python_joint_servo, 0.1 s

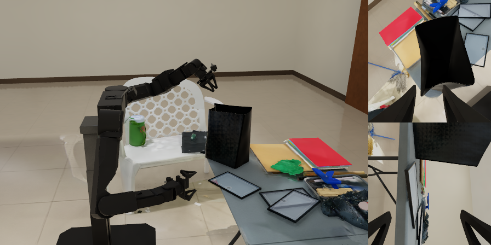R joints 6 36 26 -102 61 -9 -5, 500 -165 60, 83 56 0, 0 0 100, 99. L joints 88 -45 -56 92 75 1 -82, 658 216 435, 63 -28 -73, -59 -78 -21, 38. Torso joints 100. Base. Camera 295 -1750 958, 9 93 -34, 100 -10 0
right.servo_j([0.097, 0.622, 0.458, -1.784, 1.068, -0.161, -0.087])
right.gripper.move(0.099)
left.servo_j([1.541, -0.791, -0.984, 1.613, 1.305, 0.023, -1.425])
left.gripper.move(0.038)
torso.move(0.100)
base.move(0.000, 0.000, 0.000)

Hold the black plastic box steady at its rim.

base.move(0.010, 0.002, 0.000)
